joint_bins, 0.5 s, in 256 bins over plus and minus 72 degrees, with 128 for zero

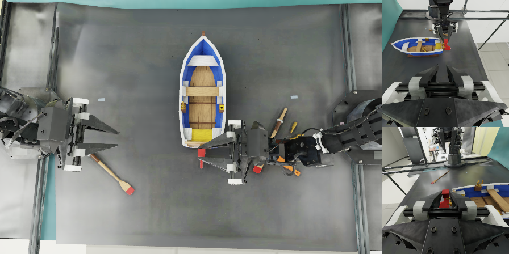R joints 19 16 51 22 -57 -4, -84 -14 97, -1 98 -21, 100 -1 -7, 20. L joints -30 -41 66 66 26 -80, -63 189 177, -3 -85 -53, -100 3 0, 22. Camera -149 -8 816, 18 3 -98, 2 -100 -3

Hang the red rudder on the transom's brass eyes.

128 130 128 128 126 129 0 128 128 128 128 128 128 74
